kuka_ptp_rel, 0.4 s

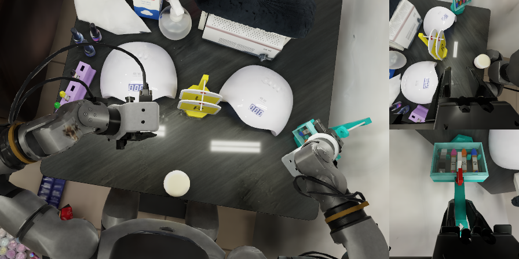R joints -68 -96 74 -21 -40 -1 71, 288 -333 177, 44 -57 -69, 73 67 -10, 18. L joints -71 78 -42 -32 -74 61 -34, 235 59 196, 15 -64 -75, -98 -22 -1, 28. Camera 146 30 859, 15 -9 -99, 17 -98 11

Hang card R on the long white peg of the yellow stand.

R: PTP_REL {A1 -0.16, A2 -0.20, A3 -0.03, A4 1.35, A5 0.01, A6 -1.12, A7 -0.94}
R: GRIP(0.0)
L: PTP_REL {A1 0.05, A2 -0.01, A3 0.24, A4 -0.27, A5 -0.37, A6 0.21, A7 0.58}
L: GRIP(28.8)
